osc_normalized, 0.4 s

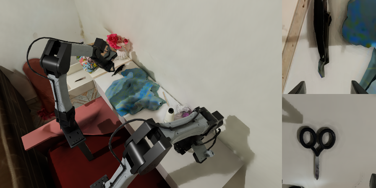R 387 -226 203, -3 16 -99, -100 2 4, 84. L 385 430 188, 48 11 -87, 28 -96 4, 43. Camera 47 -360 935, 38 51 -77, 80 -60 0

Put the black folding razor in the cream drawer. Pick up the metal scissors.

[0.000, -0.002, -0.001, -0.009, 0.005, 0.008, -0.69, 0.000, -0.001, 0.001, 0.005, 0.004, 0.002, 0.12]
